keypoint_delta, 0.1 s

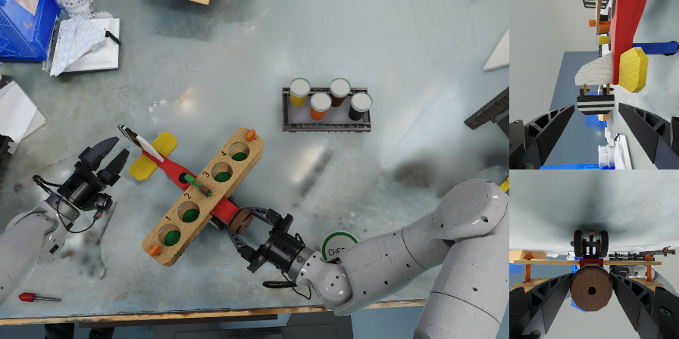R -30 922 211, -77 26 58, -61 0 -80, 58. L -311 883 375, 60 0 80, -1 100 0, 82. Camera 1026, 0 94 34, 100 0 0

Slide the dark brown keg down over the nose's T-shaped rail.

R500504500475500468525500533 L500500500500505500500496500
